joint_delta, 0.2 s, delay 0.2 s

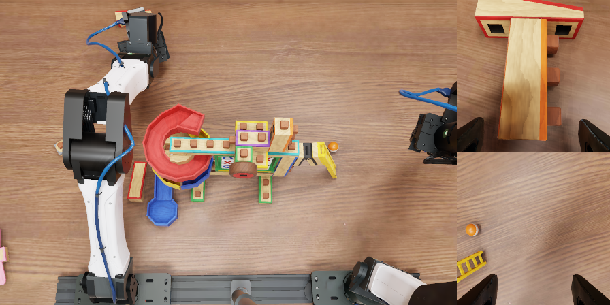R joints -21 78 73 -69 -1 -3, 269 -355 219, 28 -9 -96, -32 -95 -1, 52. L joints -5 138 95 -4 -14 -15, 603 243 34, 68 19 -71, 28 -96 1, 66. Camera 26 42 910, 31 -2 -95, -1 -100 2

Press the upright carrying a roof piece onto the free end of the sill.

R500500500500500500501 L506527525506511509501
